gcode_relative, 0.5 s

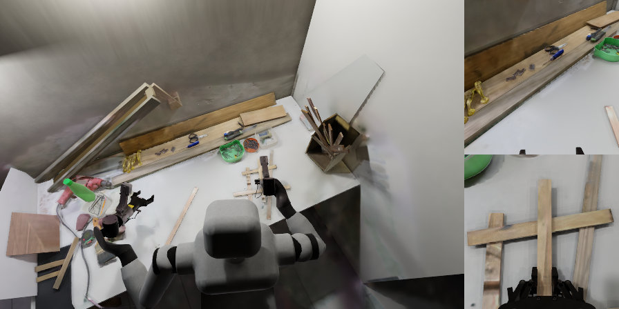R 447 -195 23, 53 -1 -85, -4 -100 -1, 19. L 361 428 155, 75 -31 -59, -39 -92 -1, 71. Camera -118 2 1311, 51 -3 -86, -9 -100 -2

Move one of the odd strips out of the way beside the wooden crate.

T1 G91 G1 X11.9 Y-10.2 Z29.7 A0.0 B-0.1 C-0.2 S7.0
